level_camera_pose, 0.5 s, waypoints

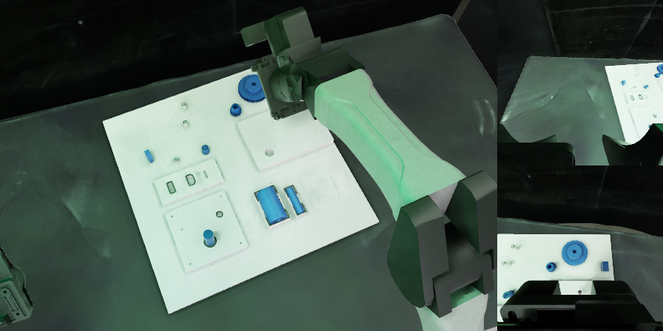R 52 698 431, -22 83 52, 92 -1 39, 9. L -306 544 93, -24 66 72, 95 0 32, 73. Camera 767, 0 91 42, 100 0 0
R513674358478583552592499539009 L423636273476566572595500532073

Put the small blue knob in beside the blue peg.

R487670313482588544592499540000 L423636273476566571595500532073
